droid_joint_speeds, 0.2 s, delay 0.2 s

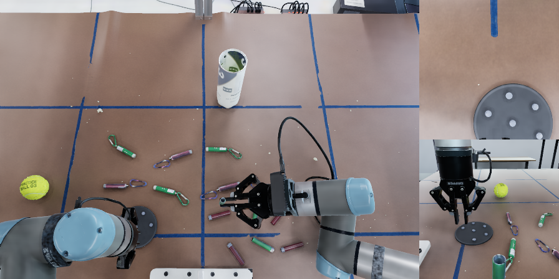R joints 18 -72 83 9 105 6, 277 -66 103, 2 90 -43, 100 -2 1, 11. L joints -10 -108 -117 -91 -97 -173, 198 168 54, 0 0 -100, 100 -2 0, 22. Camera 186 -20 795, 35 -1 -94, -2 -100 1

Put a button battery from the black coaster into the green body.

[0.00, 0.00, 0.00, 0.00, 0.00, 0.00, 1.00, 0.00, -0.01, 0.00, 0.01, 0.00, 0.00, 0.74]
